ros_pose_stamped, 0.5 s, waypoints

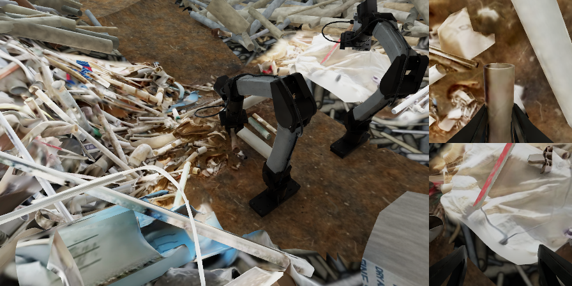R 228 -409 306, 50 -50 -71, -71 -71 0, 71. L 283 199 110, 15 -8 -99, -49 -87 0, 24. Camera -353 774 859, 57 -44 -69, -61 -79 0
right_pose: {position: {x: 0.2283, y: -0.4094, z: 0.3062}, orientation: {x: 0.855, y: -0.354, z: 0.350, w: 0.146}}
right_gripper: {position: 0.0713}
left_pose: {position: {x: 0.2827, y: 0.1986, z: 0.1099}, orientation: {x: 0.964, y: -0.250, z: 0.083, w: 0.022}}
left_gripper: {position: 0.0240}

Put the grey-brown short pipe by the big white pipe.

right_pose: {position: {x: 0.2283, y: -0.4094, z: 0.3062}, orientation: {x: 0.854, y: -0.354, z: 0.351, w: 0.145}}
right_gripper: {position: 0.0724}
left_pose: {position: {x: 0.2418, y: 0.0035, z: 0.1220}, orientation: {x: 0.966, y: -0.245, z: 0.084, w: 0.022}}
left_gripper: {position: 0.0000}
